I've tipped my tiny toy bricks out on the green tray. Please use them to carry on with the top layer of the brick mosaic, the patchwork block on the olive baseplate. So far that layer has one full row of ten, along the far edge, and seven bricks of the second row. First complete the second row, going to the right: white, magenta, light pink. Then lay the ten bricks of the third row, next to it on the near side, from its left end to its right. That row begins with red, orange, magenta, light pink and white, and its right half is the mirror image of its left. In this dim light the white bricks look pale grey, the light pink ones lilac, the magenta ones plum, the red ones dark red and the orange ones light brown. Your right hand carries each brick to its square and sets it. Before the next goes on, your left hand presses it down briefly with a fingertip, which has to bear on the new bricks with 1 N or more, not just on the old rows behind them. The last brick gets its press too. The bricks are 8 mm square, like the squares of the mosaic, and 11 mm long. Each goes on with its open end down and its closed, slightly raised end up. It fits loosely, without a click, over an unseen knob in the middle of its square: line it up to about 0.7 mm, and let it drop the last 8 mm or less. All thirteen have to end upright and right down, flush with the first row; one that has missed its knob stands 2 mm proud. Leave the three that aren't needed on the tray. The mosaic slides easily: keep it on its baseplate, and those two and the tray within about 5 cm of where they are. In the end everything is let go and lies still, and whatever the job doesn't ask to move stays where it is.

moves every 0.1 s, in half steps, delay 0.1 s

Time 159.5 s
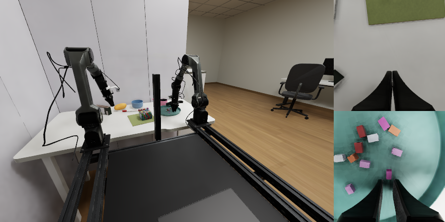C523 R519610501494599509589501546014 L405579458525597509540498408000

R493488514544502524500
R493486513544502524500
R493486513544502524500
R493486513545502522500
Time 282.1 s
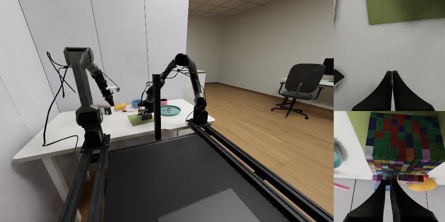C523 R464591473469570564412503453006 L405579458524597509540498408000

R489486502500498506500
R489486502500498506500
R489486500500500506500
R489488500500500506500
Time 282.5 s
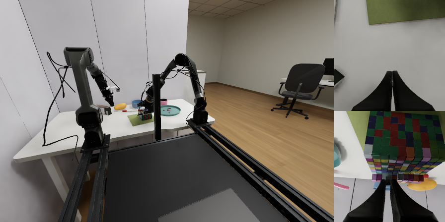C523 R464591473468570564412504453006 L405579458524597509540498408000

R492490499
R496492499
R498494499
R498494499
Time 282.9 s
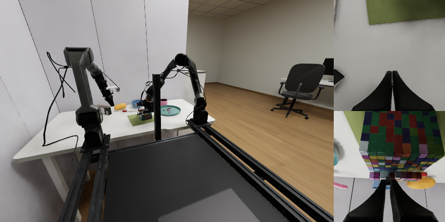C523 R463591473467569564412502452006 L405579458524597509540498408000

hold
hold
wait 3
R500506500
R500512500
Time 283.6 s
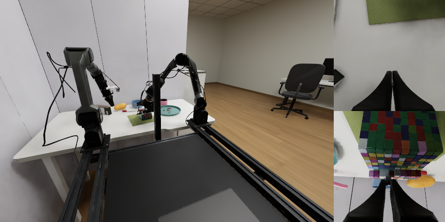C523 R463590473467569564412501453006 L405579458524597509540498408000

R497516501
R497520503
R497520503
R497518503
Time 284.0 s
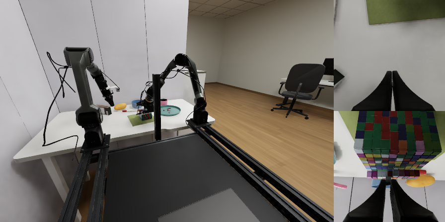C523 R462590473466569564412500453006 L405579458524597509540498408000

R497514503
R499512502
R502512501
R502512501
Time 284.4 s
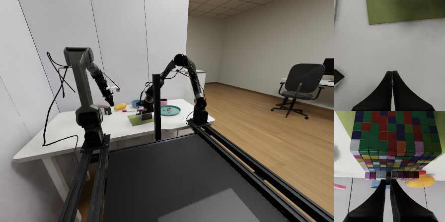C523 R461591474466569564412500453006 L405579458524597509540498408000

R502512501
R502510501
R500506500
hold
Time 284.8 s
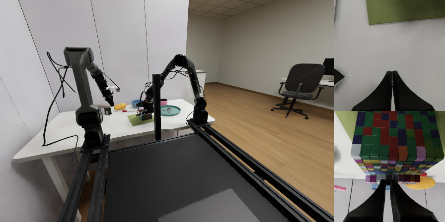C523 R462592474466569564412501453006 L405579458524597509540498408000

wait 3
R499498502
R499498504
R497498503
R495498502
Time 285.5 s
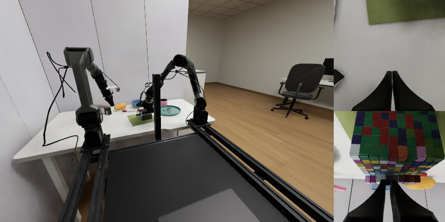C523 R461592474466569564412501453006 L405579458524597509540498408000

hold
hold
hold
hold
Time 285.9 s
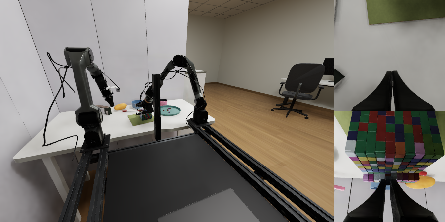C523 R460592474466569564412500453006 L405579458524597509540498408000

R507502498
R510504495
R510504495
R510504497
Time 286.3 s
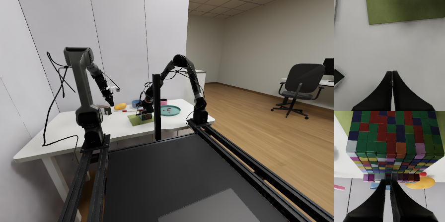C523 R461592474466569564412501452006 L405579458524597509540498408000

R504502499
R500498500
R500498500
R497496501
R497496501
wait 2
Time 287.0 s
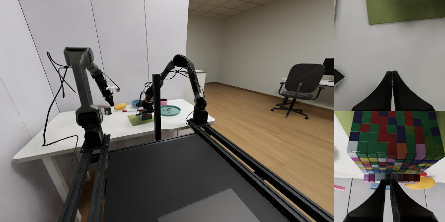C523 R461592474466569564412501452006 L405579458524597509540498408000

hold
R501498498500500500514
R501498498500500500505
hold
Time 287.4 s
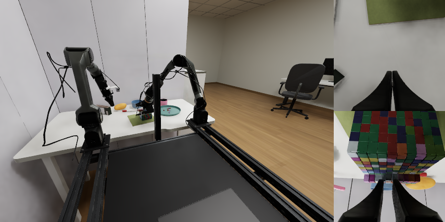C523 R461592474467569564412501453013 L405579458524597509540498408000

hold
hold
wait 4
R501486496
R503476491
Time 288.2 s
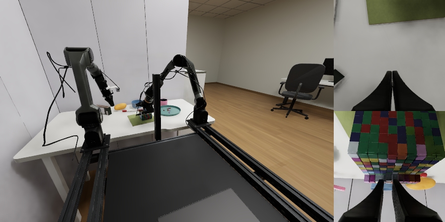C523 R461592474467569564412501453012 L405579458524597509540498408000

R505462487
R506452483
R524460498491512501500
R541472515481526500500
